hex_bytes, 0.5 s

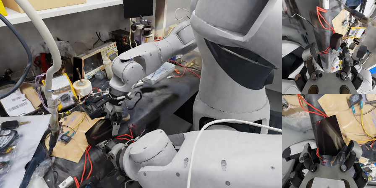R -140 509 452, -37 87 -31, -65 0 76, 113. L -102 465 293, -56 69 47, -53 -73 44, 79. Camera 562, 0 61 79, 100 0 0

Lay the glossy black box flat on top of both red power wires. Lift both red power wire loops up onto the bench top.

7BA7C83458008008000E7800800800800800800566
